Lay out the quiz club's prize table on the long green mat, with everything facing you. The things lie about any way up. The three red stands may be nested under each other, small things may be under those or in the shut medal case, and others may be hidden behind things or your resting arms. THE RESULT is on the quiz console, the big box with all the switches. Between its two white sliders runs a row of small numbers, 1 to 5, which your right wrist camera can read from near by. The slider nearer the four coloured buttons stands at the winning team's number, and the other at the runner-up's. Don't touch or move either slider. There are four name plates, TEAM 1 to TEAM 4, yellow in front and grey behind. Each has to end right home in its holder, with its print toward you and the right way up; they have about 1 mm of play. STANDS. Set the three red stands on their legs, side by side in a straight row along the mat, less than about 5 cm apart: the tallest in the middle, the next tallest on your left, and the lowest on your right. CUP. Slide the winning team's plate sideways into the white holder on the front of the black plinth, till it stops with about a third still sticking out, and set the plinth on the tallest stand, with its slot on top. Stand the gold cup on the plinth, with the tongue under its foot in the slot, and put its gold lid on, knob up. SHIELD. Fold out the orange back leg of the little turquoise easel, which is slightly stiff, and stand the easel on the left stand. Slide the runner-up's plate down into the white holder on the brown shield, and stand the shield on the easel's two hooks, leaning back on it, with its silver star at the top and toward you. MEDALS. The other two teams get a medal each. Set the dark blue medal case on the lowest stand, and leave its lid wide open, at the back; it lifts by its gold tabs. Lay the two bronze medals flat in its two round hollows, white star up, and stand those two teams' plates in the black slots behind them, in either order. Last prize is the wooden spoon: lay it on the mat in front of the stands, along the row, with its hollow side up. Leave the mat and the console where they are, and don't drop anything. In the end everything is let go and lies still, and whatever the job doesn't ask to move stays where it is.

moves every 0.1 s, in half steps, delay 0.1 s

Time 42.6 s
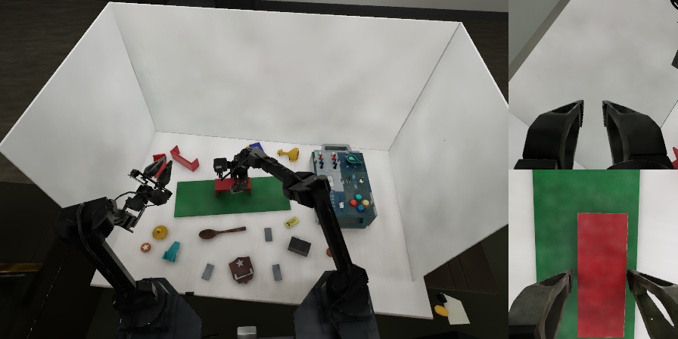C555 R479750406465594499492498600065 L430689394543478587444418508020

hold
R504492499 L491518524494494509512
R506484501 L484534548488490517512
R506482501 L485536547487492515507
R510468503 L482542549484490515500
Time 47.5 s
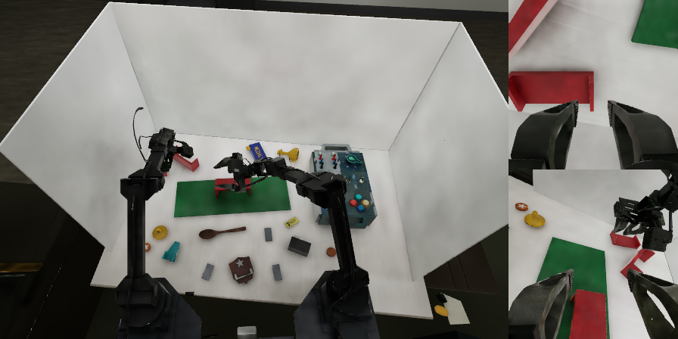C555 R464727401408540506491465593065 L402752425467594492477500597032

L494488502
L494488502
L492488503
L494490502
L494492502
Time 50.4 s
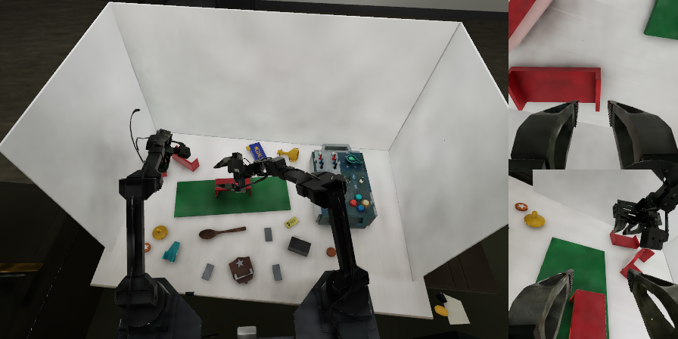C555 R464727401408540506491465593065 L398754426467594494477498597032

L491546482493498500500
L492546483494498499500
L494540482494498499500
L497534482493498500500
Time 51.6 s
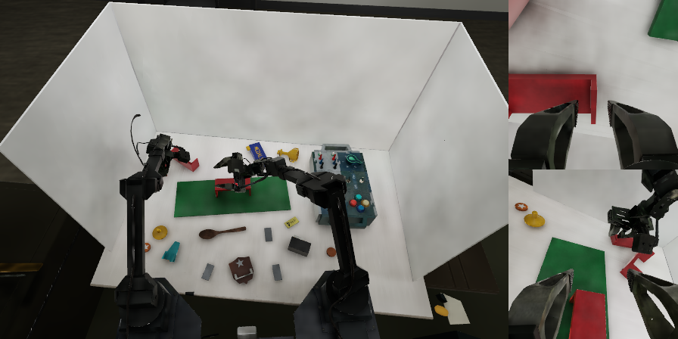C555 R464727401408540506491465593065 L397760424467594492476500597032

hold
hold
hold
L500500500501500502468
L503500500500500500468
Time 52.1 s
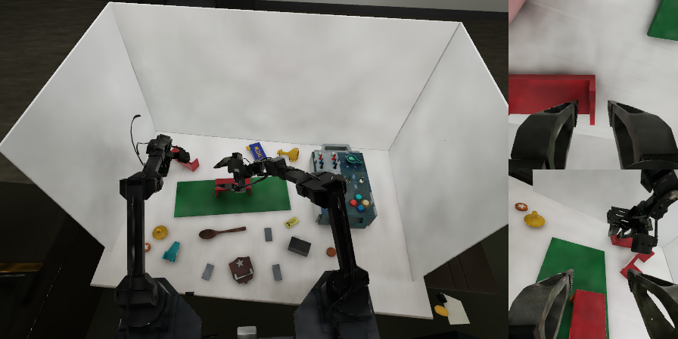C555 R464727401408540506491465593065 L397761424467594491476500597026

L501498502500500500482
hold
L501496504
hold
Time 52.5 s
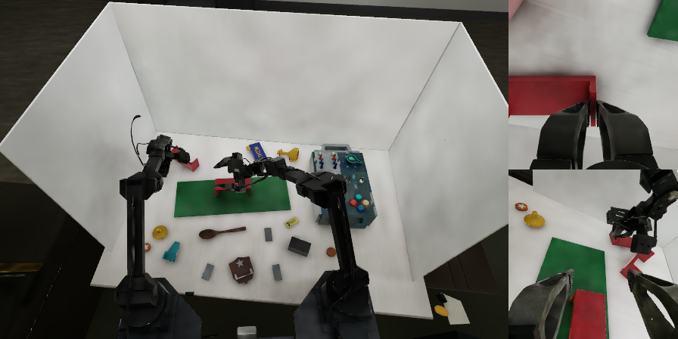C555 R464727401408540506491465593065 L397761424467594491476500597006

R517482512501500502500 L501484502
R533464527502498506500 L504472502
R557442542503496510500 L502452503
R572428551506496511500 L503434508
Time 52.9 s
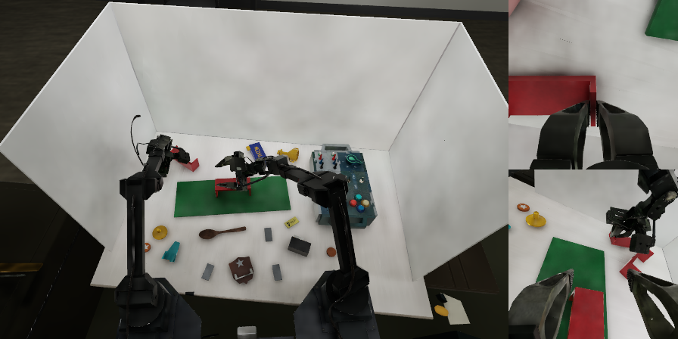C555 R467725403408538505490465593065 L397760423467594490475502597006

R582422551504496509500 L511418511505500496496
R581424544506494508500 L520412513508496494496
R577432534505492506500 L540418512511490484496
R575438528505494504500 L557426512512486476496
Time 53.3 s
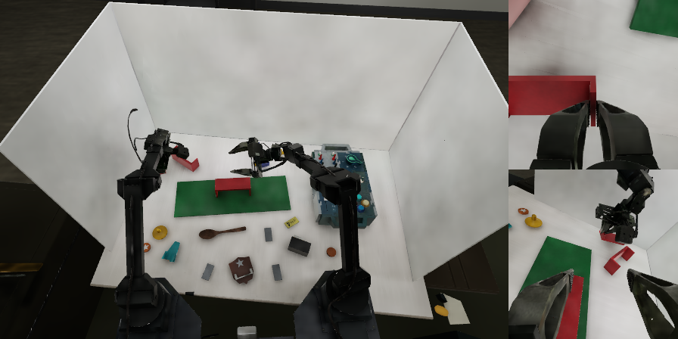C555 R481714411406534503489463592065 L399752422470595488473503596006

R563450523504496502500 L559438511510486477496
R527466515 L564436509511486474496
R494480512503496500500 L570432509511484471496
R480488507 L563434510511486474496
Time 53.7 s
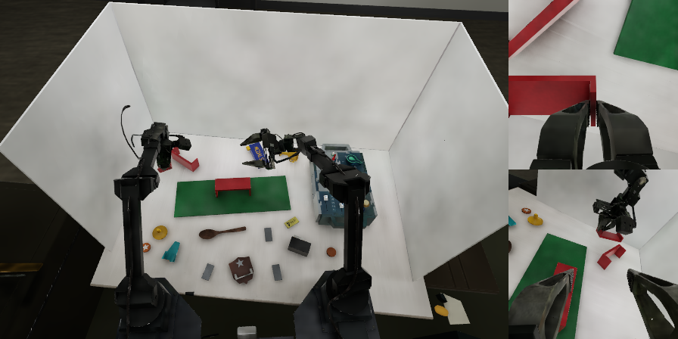C555 R490708415406533501488461591065 L408744422486598489465505593006

R482496499 L566434507508488474496
R489506496 L572432505507488472496
R493508498 L570428506508490474496
R494508499 L574426504508492471496
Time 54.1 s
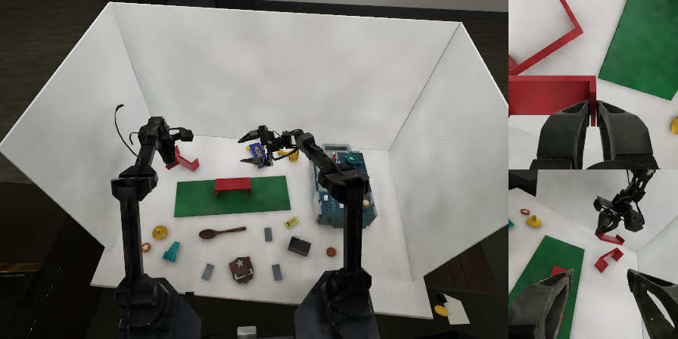C555 R488706416406533501487460591065 L418737422503599490457510590006

R497508500 L578424503507492470496
R495506496 L574426501505492471496
R498504497 L576426500504492469496
R498504497 L579422498503494468496
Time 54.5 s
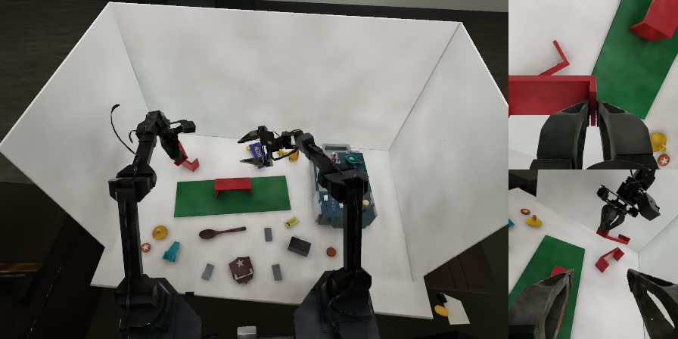C555 R488706416406533500486460591065 L428728421520598491454518587006

L573426497504494469496
L575426493501496469496
L579426488499496466496
L570438486498498468496
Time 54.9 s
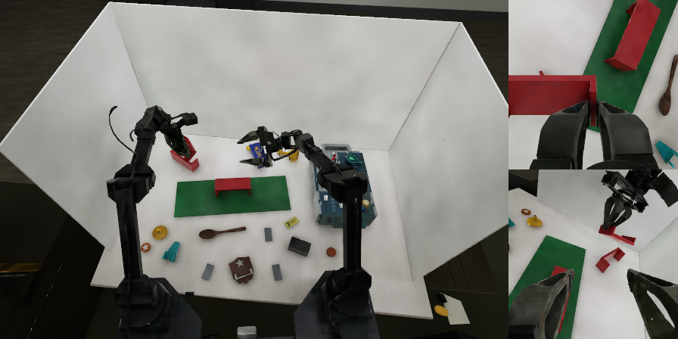C555 R488707415406533500486461591065 L439719420538592491454528584006

L572438485497500467496
L577438479492500463496
L562450483494500472496
L561454481491502469496
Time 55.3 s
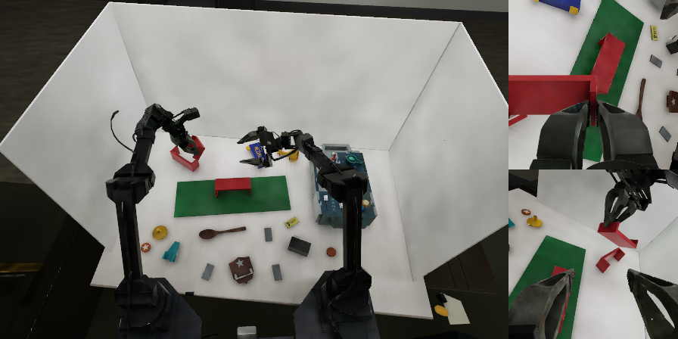C555 R488707415406533500486461591065 L450712418555583488458540582006

L569456478488502464496
L571460474483502458496
L569468472480502457496
L563480474477502457496
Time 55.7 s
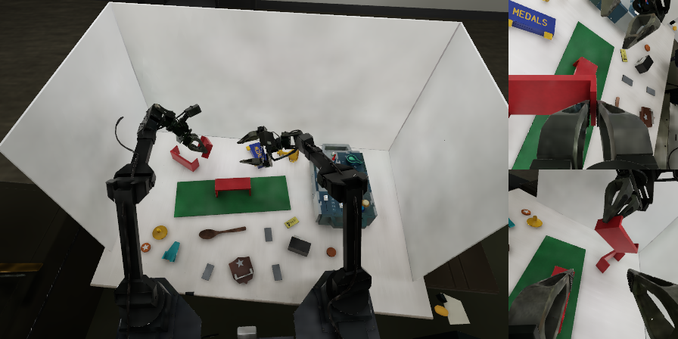C555 R488707415406533500486461591065 L459705414570569482468554578006

L559482475476502458496
L541490484482502471496
L536492485482504471496
L536492485481502469496
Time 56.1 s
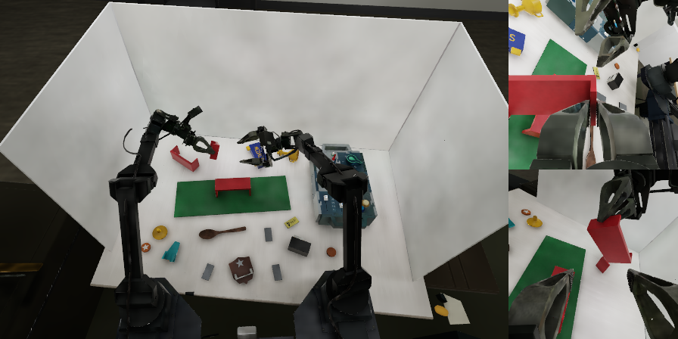C555 R488707415406533500486461591065 L466703411583550475480568570006

L533494487485502474496
L529492488484502472496
L529492488482502471496
L527492489484502472496
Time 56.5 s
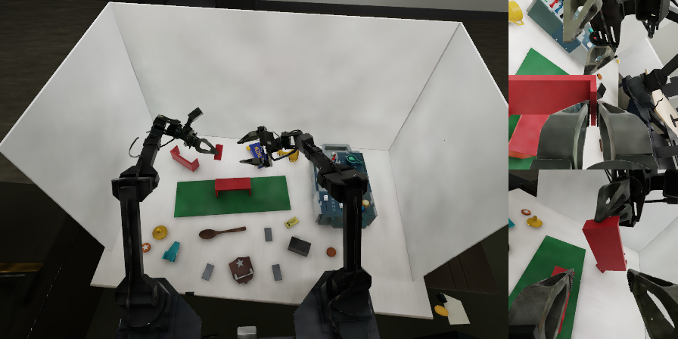C555 R488707415406533500486461591065 L470702410589535470491577564006

L524490492480500467496
L524490492476500463496
L521492494476500458496
L518490497477498457496
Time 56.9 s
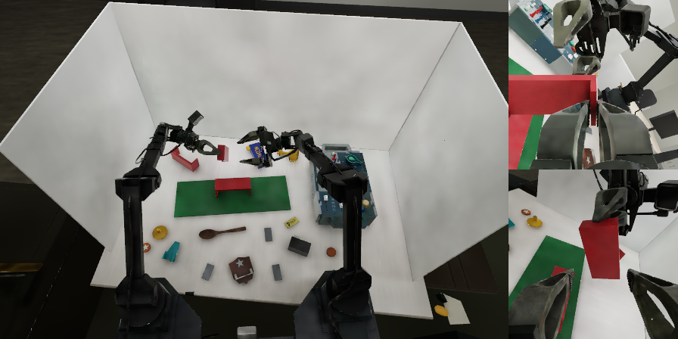C555 R488707415406533500486461591065 L472701409594514468506584554006

L512490499477498457496
L506490501476496455496
L506492501482498471496
L507494500493500485496
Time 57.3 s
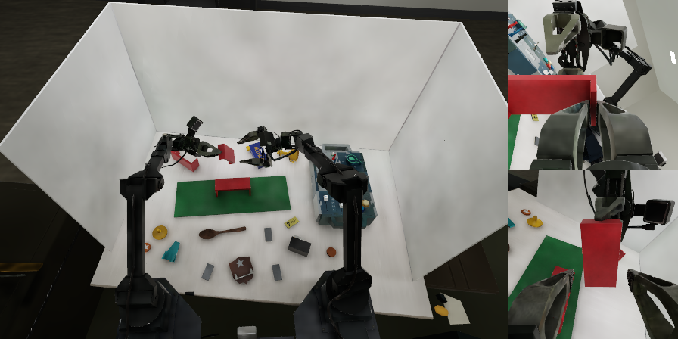C555 R488707415406533500486461591065 L473700409595488470525587543006

L508496497498502494496
L508496497
L506494498
L509496498
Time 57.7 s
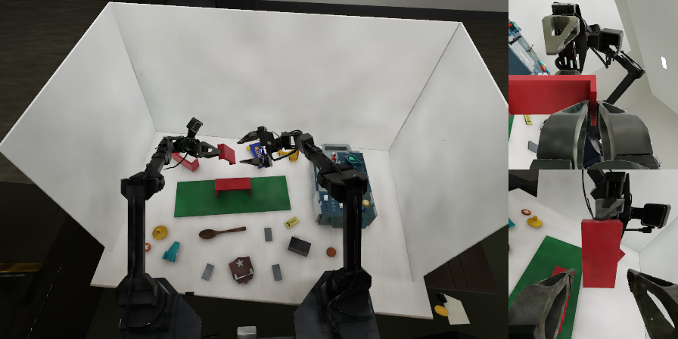C555 R488707415406533500486461591065 L472699410594484470527587541006

L508496497
L504498499
hold
hold
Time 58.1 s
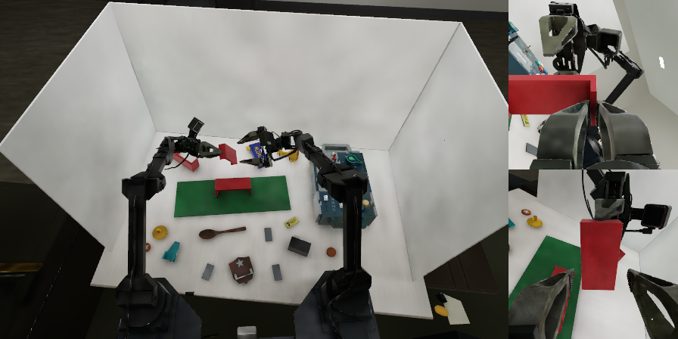C555 R488707415406533500486461591065 L474699409594483470529587540006

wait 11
R483506501
R471512502497502502500
R464514500
R463508501
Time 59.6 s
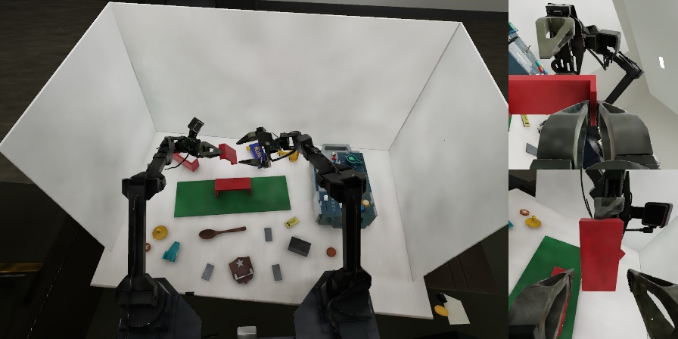C555 R486708415405533500487462591065 L474699409594483470529587540006

R467504503
R471500502
R475502504
R482500503
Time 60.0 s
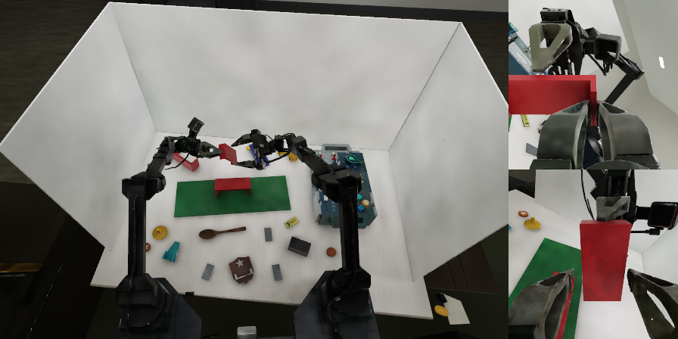C555 R481710415405533500487462592065 L474699409594483470529587540006

R481496505
R481498505
R478500504
R481498502
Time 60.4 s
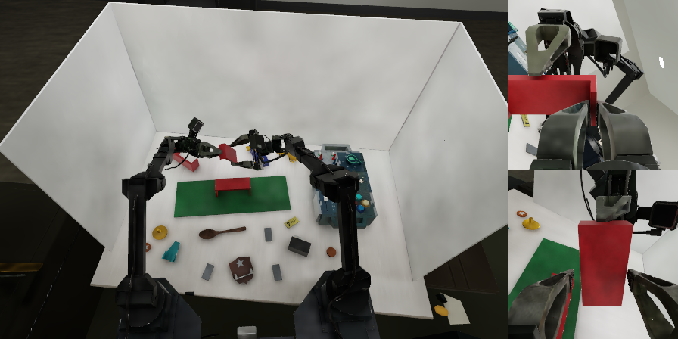C555 R479711415405533500487462592065 L474699409594483470529587540006

R488494504
R492494506
R494494505
R492494503
R492492503
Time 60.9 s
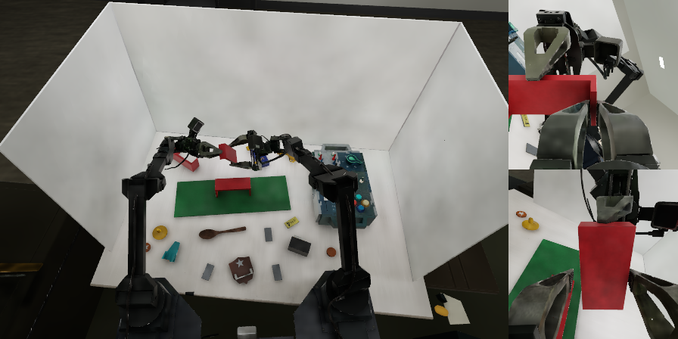C555 R478711415405532500487462592065 L474699409594483470529587540006

R494496502
R496498501
R496498501
hold
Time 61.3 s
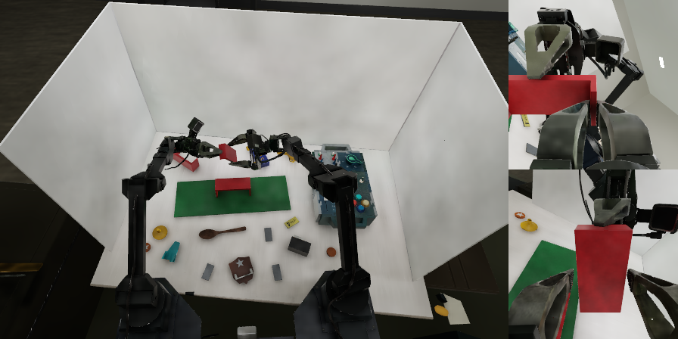C555 R477711415405532500487462592065 L474699409594483470529587540006

hold
hold
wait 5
R503500500500500500460
R503500500500500500460
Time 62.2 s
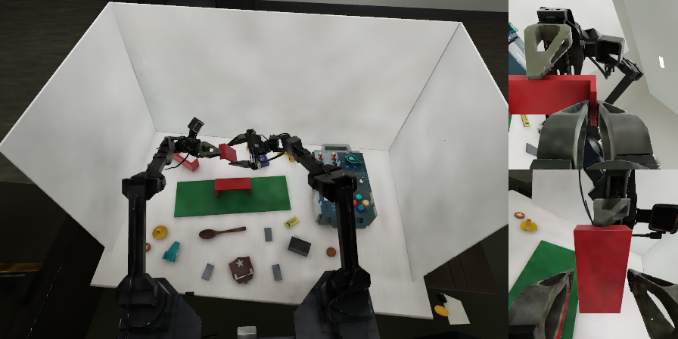C555 R477711416405532500487462592060 L474699409594483470529587541006

R500500500500500500460
R499500498500500500460
R500500500500500500460
hold
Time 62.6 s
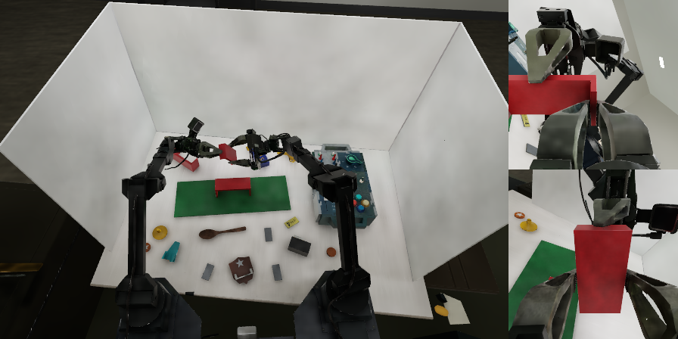C555 R477711416405532500487462592056 L474699409594483470529587541006

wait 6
L500500500499498498515
L502500499500500500516
L502500499500500500512
hold
hold
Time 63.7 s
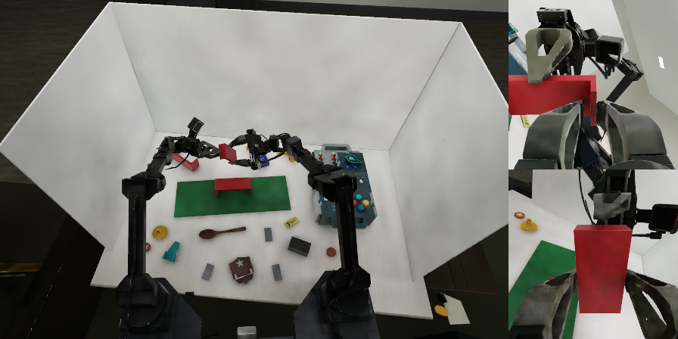C555 R477711416405532500487462592056 L474699409594483470529587541020

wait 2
L492500503
L488502504
L475502507
L466506511
L458508514
L460510513
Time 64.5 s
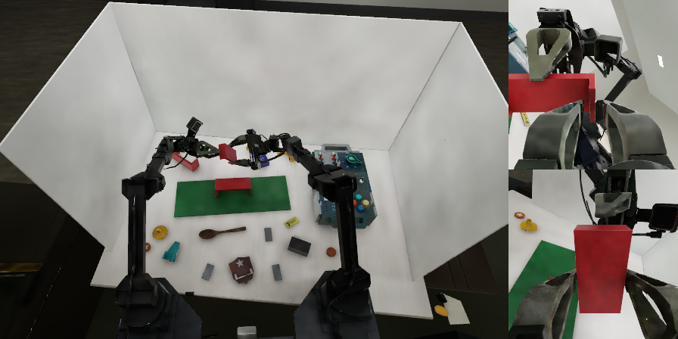C555 R477711416405532500487462592056 L471699410593483469530586541020

L466508511
L475506509
L477506510
L476506508
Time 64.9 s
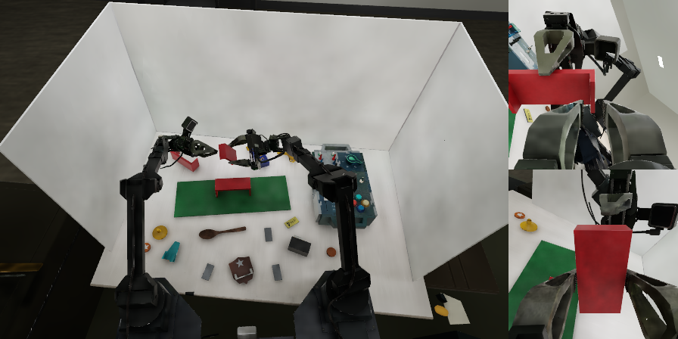C555 R477711416405532500487462592056 L467700411594483469529586541020

L473506508
L478504507
L482504506
L488500504
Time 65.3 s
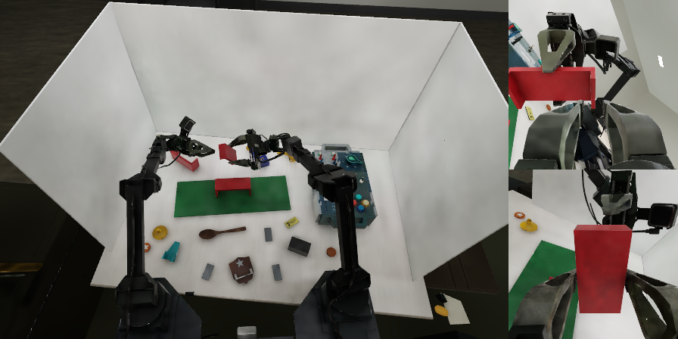C555 R477711416405532500487462592056 L464701412594483469529587541020

L491502504
L491502504
L491502504
L492498503
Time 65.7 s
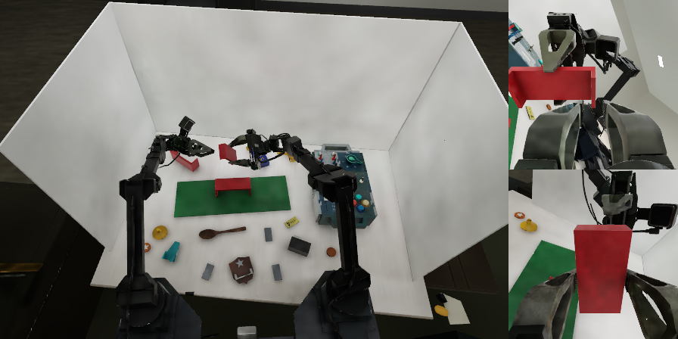C555 R477711416405532500487462592056 L464701412594483469529587541020

L494500502
hold
hold
hold
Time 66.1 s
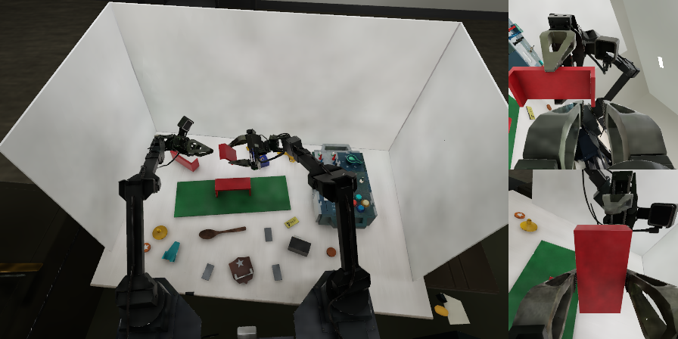C555 R477711416405532500487462592056 L463701413594483470529587541020

hold
R502478493498498494490
R503458488496496491490
R509474478493494478490
R514492472494490469490
R518514468494490462490
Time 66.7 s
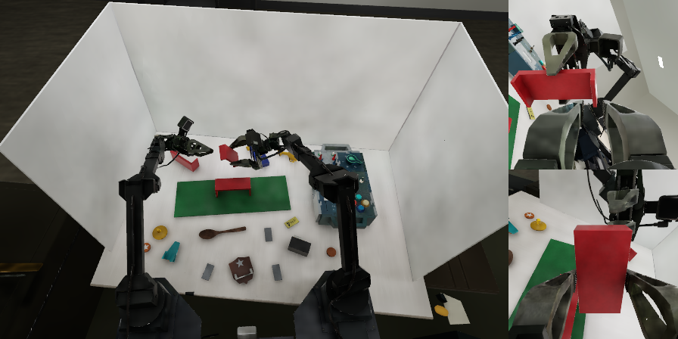C555 R479711413409541496483471594056 L463701413594483470529587541020

R521526469494492459490
R530528477497494460490
R533528480497496460490
R540526487498498458490
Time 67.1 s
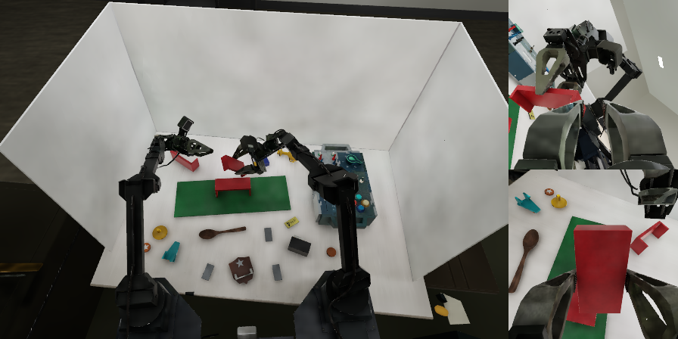C555 R484720407422561488474486596056 L463701413594483470529587541020

R543524490500500457490
R546522495503502458490
R549520498503502458490
R551518504506504458490
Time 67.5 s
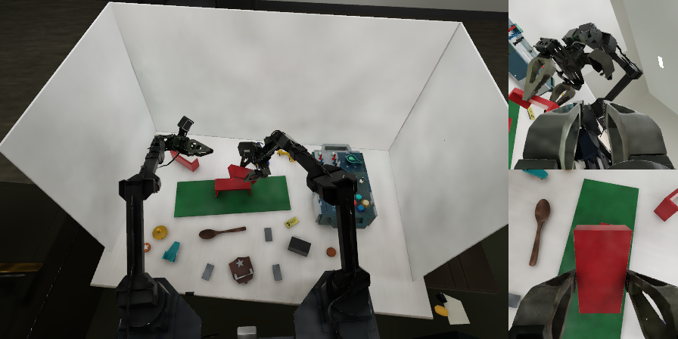C555 R492729404441579484473499596056 L463701413594483470529587541020

R555516506507504457490
R557512512510506457490
R557512515511508459490
R559512521514508459490
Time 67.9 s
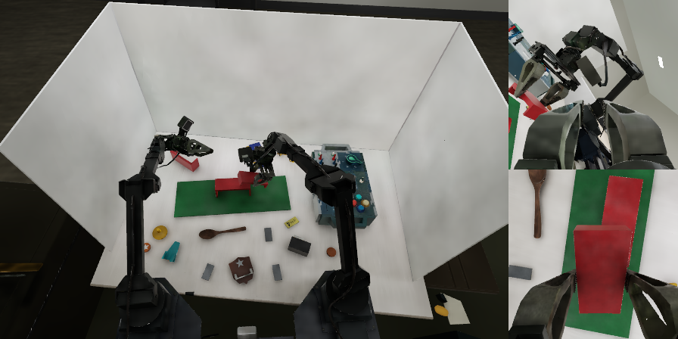C555 R502736404464592486479507598056 L463701413594483470529587541020

R559508525515508461490
R561516527517510459490
R560524529520510460490
R545546526517506469490
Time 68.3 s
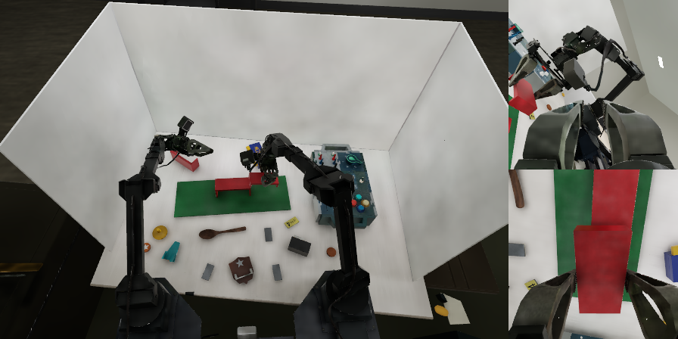C555 R513739407487599493489505599056 L463701413594483470529587541020

R529562515511502481490
R519570505505498486490
R515556503503498490490
R510546500502498493490
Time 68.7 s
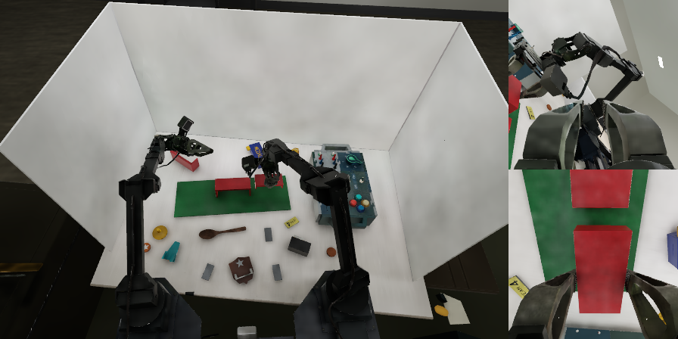C555 R518748410498600499493501600056 L463701413594483470529587541020

R508540497
R504536495
R504530495
R505526496
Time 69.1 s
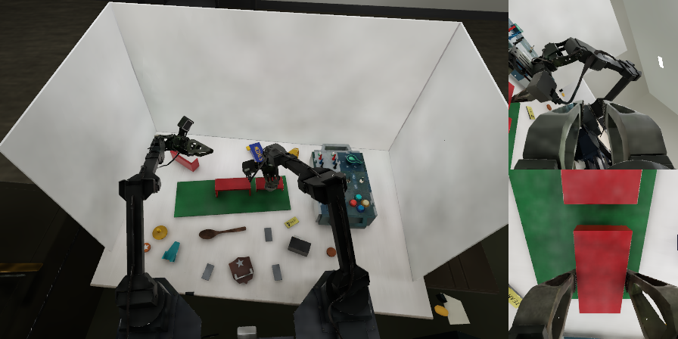C555 R519754410499600500494500600056 L463701413594483470529587541020

R503520498
R502520499
R505522496
R503522498
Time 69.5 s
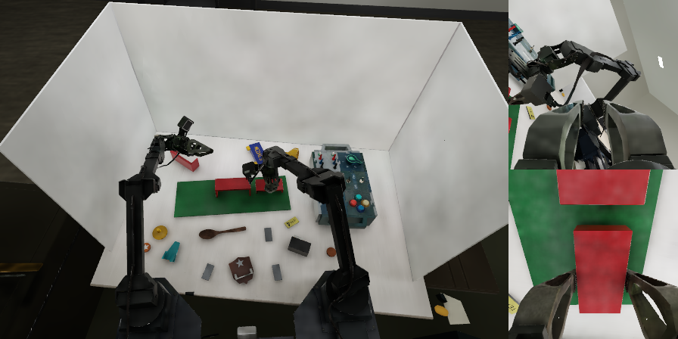C555 R519758410499600500494500600056 L463701413594483470529587541020

R503514498
R503510498
R506506498
R505506496
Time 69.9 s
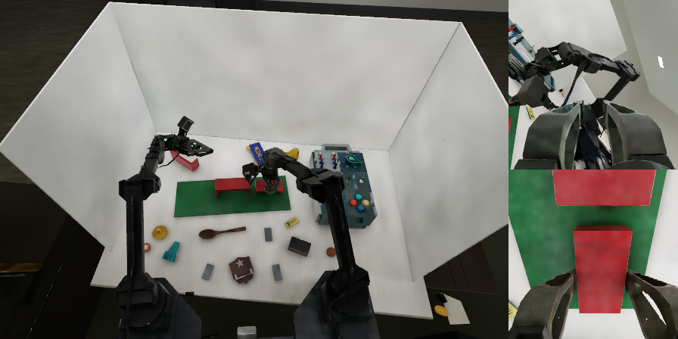C555 R519759410499600500493500600056 L463701413594483470529587541020

R505506496
R503506498
hold
R500504497
hold
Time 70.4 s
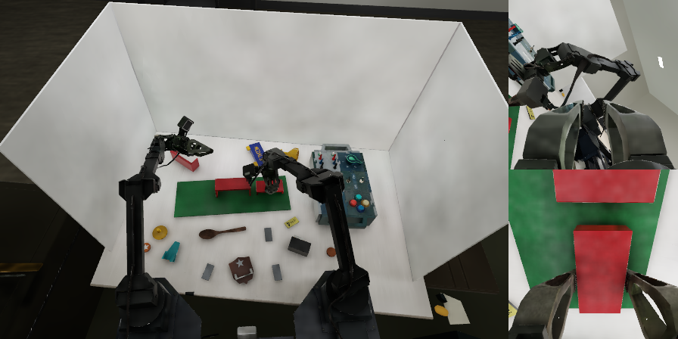C555 R519760410500600500493500600056 L463701413594483470529587541020

hold
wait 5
R500500500500500500514
R499500498500500500512
R499500498500500500510
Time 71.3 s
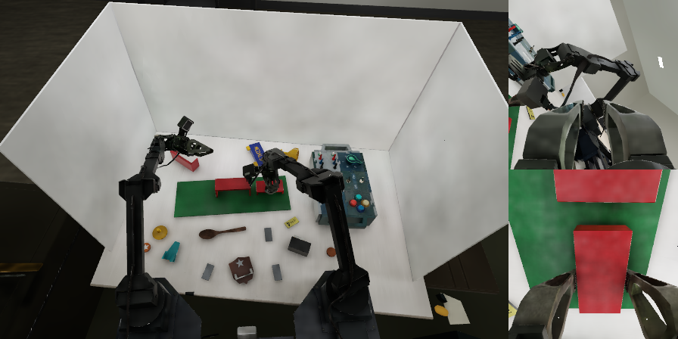C555 R519760410500600500493500600060 L463701413594483470529587541020

hold
R502498503
R502498503
R502496506
R501490504
R498480504
R498456504
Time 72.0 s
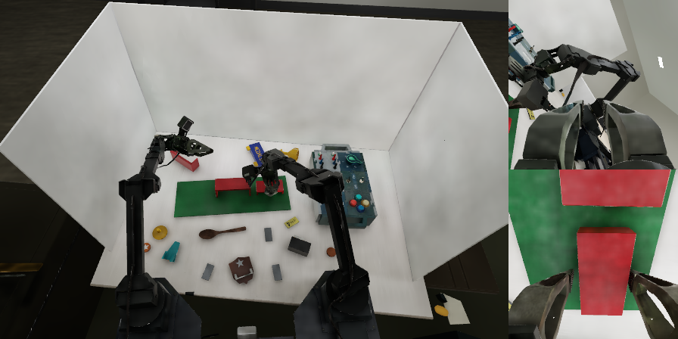C555 R519760409501600500492501600065 L463701413594483470529587541020

R496432505
R495406514505504504500
R493390523508510504500
R489414539513524507500
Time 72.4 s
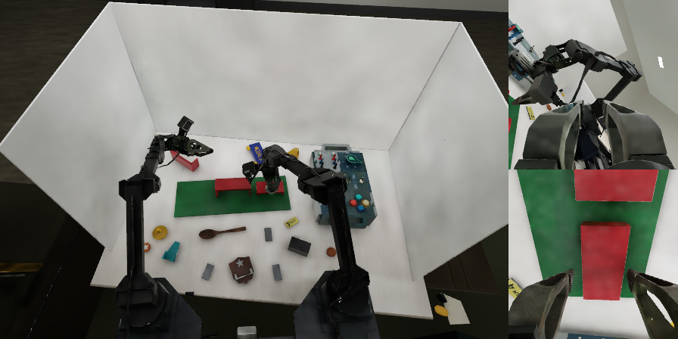C555 R519752408501600498493502600065 L463701413594483470529587541020

R488444547516536508500
R487466553517540509500
R489474554519540511500
R491480554517542512500
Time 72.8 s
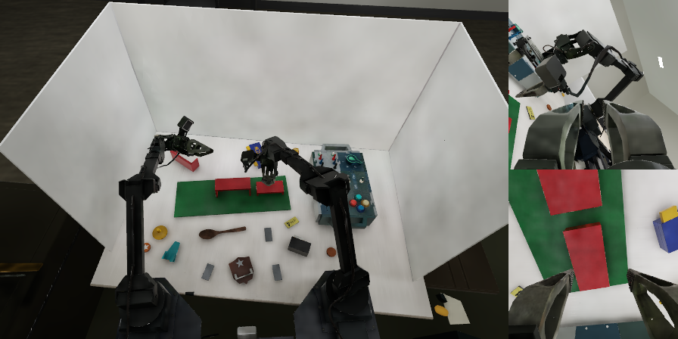C555 R517745414498600505514495599065 L463701413594483470529587541020

R494488555514542512500
R493494553514542512500
R493494553514542512500
R493494553513542513500
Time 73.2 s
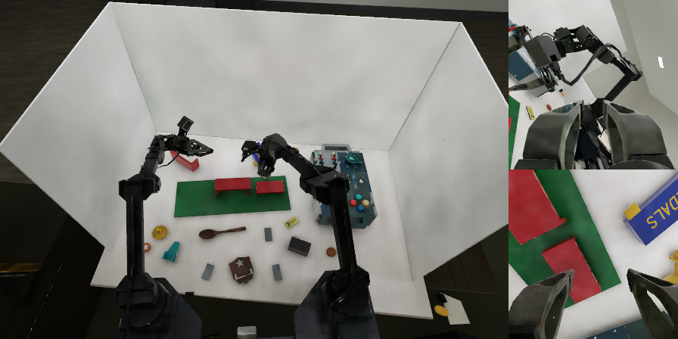C555 R515744421495599514539490591065 L463701413594483470529587541020

R495494552514542515500
R496494554514542515500
R494494555512540516500
R493494553512540516500
